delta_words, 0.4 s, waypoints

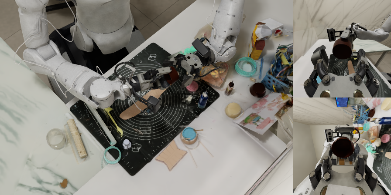R 79 1154 672, 95 0 30, 0 100 0, 69. L 94 1155 677, -79 -18 -58, -59 0 80, 90. Camera 1424, 0 89 45, 100 0 0

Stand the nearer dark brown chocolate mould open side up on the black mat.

R left 24 down 28 near 17 tipnear 11 ccw 5 tipleft 8 close 41 L right 60 up 11 away 38 tipaway 0 close 1
